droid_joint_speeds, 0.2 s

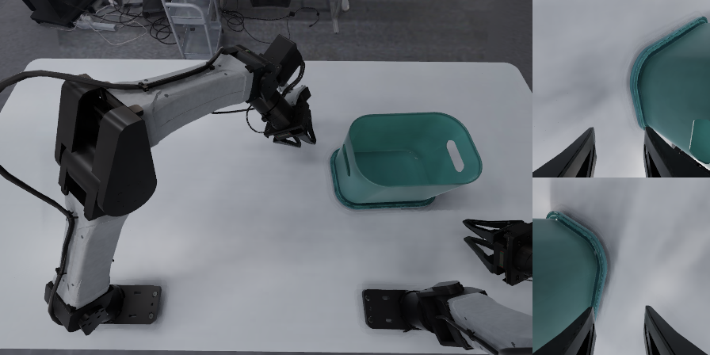R joints -73 71 35 -56 -40 -7, 147 -432 76, 60 21 -77, -71 -30 -63, 40. L joints -38 137 116 -49 35 -32, 359 -97 77, -14 -62 -77, -17 -75 64, 39. Camera 56 -8 555, 39 1 -92, 2 -100 0

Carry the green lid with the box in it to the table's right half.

done
